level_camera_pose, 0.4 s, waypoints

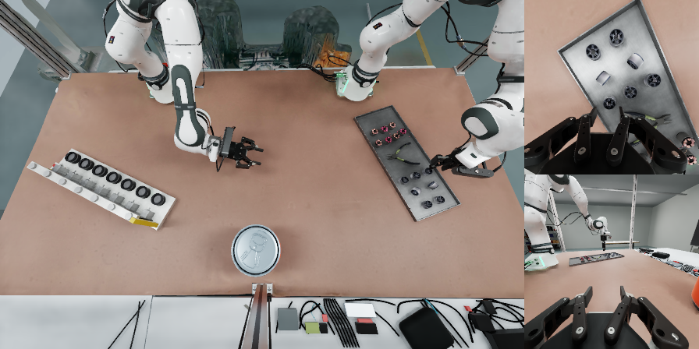R -22 805 367, 96 23 -15, -15 0 -99, 61. L 778 867 336, 0 100 1, -99 0 16, 50. Camera 943, -2 94 33, 100 2 0
R495701342596523485485500401061 L694717334500600501401500516050

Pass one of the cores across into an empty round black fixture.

R495701342596523485484500401061 L695728334500600501401500517050
